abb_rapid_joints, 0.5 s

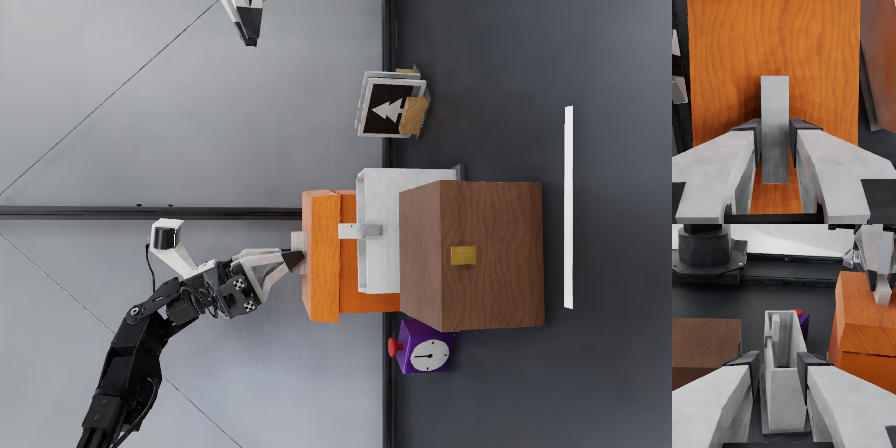R joints -68 -12 60 -75 -71 36, 185 -187 226, 2 100 -7, 100 -2 7, 20. L joints 45 20 -9 -21 64 60, 319 57 175, -4 -41 -91, -99 13 -2, 14. Camera -297 11 227, 98 1 -17, -17 0 -98
T_ROB_R: MoveAbsJ [-68.0,-12.4,60.0,-74.7,-71.0,36.2], vmax, fine, tool0;
T_ROB_R: g_MoveTo 20.1;
T_ROB_L: MoveAbsJ [45.4,20.4,-9.1,-21.0,64.2,60.3], vmax, fine, tool0;
T_ROB_L: g_MoveTo 13.9;

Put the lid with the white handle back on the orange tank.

T_ROB_R: g_MoveTo 20.4;
T_ROB_L: MoveAbsJ [45.1,21.9,-9.9,-20.8,64.3,59.9], vmax, fine, tool0;
T_ROB_L: g_MoveTo 0.0;
